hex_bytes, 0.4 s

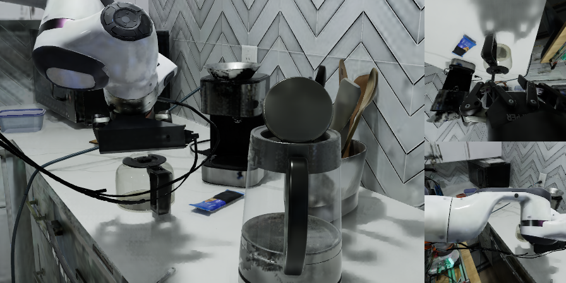R -152 253 935, -10 71 70, -99 2 -17, 67. Camera 404, 0 25 97, 100 0 0

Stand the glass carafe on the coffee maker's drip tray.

98E67E8146418B363C52B
